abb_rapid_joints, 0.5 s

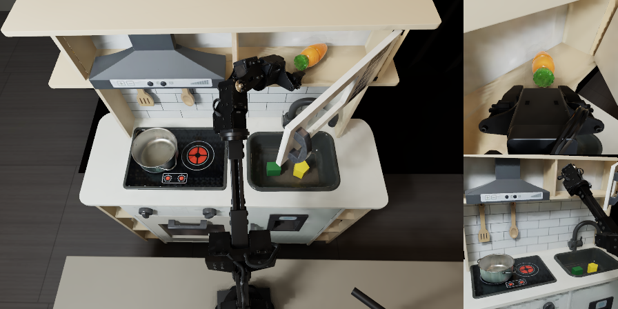R joints -1 12 -42 -46 73 42, 409 -117 290, 57 -70 -42, -77 -64 2, 44. Camera 0 -1 736, 46 1 -89, -6 -100 -4
MoveAbsJ [-1.1,12.3,-42.2,-46.1,72.7,42.4], vmax, fine, tool0;
g_MoveTo 43.6;

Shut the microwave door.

MoveAbsJ [8.0,-3.7,-28.7,-47.6,78.2,43.6], vmax, fine, tool0;
g_MoveTo 44.7;
